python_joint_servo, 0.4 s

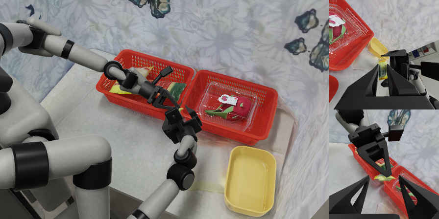R joints 24 34 11 -128 7 -8 -57, 440 -118 202, 49 85 -18, 83 -39 39, 72. L joints -49 33 -75 -93 98 6 -16, 452 -101 210, 30 -92 -26, -54 -39 75, 20. Camera -68 -577 1101, 43 44 -79, 72 -69 0
right.servo_j([0.416, 0.596, 0.193, -2.227, 0.122, -0.142, -0.997])
right.gripper.move(0.072)
left.servo_j([-0.857, 0.581, -1.302, -1.626, 1.705, 0.103, -0.283])
left.gripper.move(0.020)

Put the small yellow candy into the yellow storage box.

right.servo_j([0.396, 0.585, 0.167, -2.217, 0.105, -0.136, -0.987])
right.gripper.move(0.053)
left.gripper.move(0.015)
